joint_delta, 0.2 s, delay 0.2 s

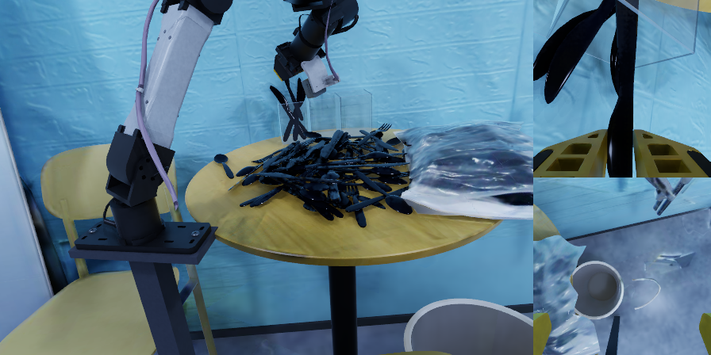R joints -13 76 99 -83 -6 -12, 276 -374 313, 50 0 -87, 1 -100 1, 94. L joints -32 126 112 -61 -51 99, 474 190 162, 56 57 -60, -79 60 -16, 15. Camera -416 -4 283, 88 27 -38, 25 -96 -12

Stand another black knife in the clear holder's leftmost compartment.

L496518475512494491496
